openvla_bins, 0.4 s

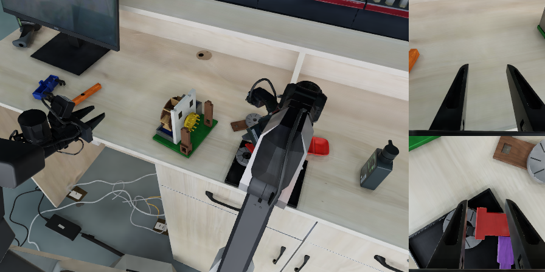R 126 -6 834, -45 15 88, 79 -39 47, 36. L -299 -65 851, 56 -56 61, 82 48 -31, 38. Camera 704, 2 -63 -78

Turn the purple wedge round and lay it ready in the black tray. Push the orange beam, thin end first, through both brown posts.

145 137 121 118 143 120 87 90 132 129 122 124 133 92
